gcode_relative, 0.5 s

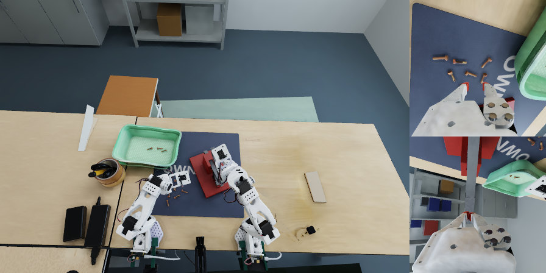R 202 -50 199, 73 44 -53, -53 85 -2, 0. L 164 124 73, 24 -10 -97, 93 29 20, 20. Camera -103 -3 871, 52 -1 -85, 2 -100 2

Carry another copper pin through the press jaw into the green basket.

T2 G91 G1 X-20.5 Y-10.9 Z-20.8 A1.5 B7.9 C7.9 S20.3
